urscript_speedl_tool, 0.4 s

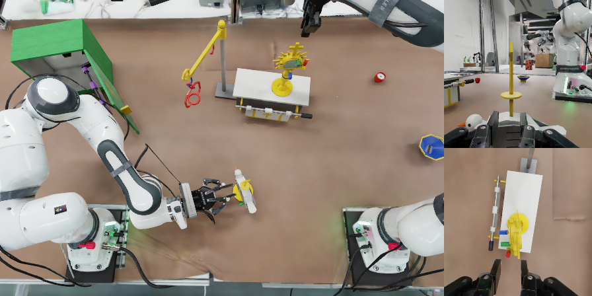R 226 620 570, 0 100 -1, 3 1 100, 26. L 10 947 158, 96 1 28, 28 0 -96, 28. Camera 1051, -2 95 32, 100 2 0

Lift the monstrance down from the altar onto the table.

speedl(in_tool([0.002, 0.000, 0.031, 0.00, 0.01, 0.00]), a=5) # right
rq_move(177) # right
speedl(in_tool([0.000, 0.000, 0.000, 0.00, 0.00, 0.00]), a=5) # left
rq_move(171) # left
